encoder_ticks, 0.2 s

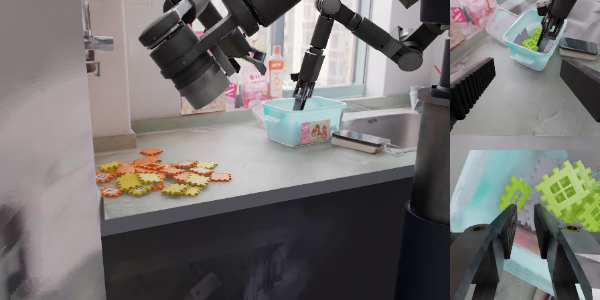R joints -48 86 51 -92 28 108 33, 497 -96 95, 22 12 -97, 21 -97 -8, 19. L joints -132 -55 145 -111 -76 54 25, 512 112 246, 14 -80 -59, -99 -17 0, 72. Camera -306 1113 409, 65 -71 -29, -74 -67 0
1501,3028,2632,997,2366,3272,2429,19,545,1427,3703,787,1181,2657,2338,72

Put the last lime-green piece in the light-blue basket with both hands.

1505,3029,2636,988,2369,3285,2431,28,545,1425,3706,788,1184,2657,2340,74
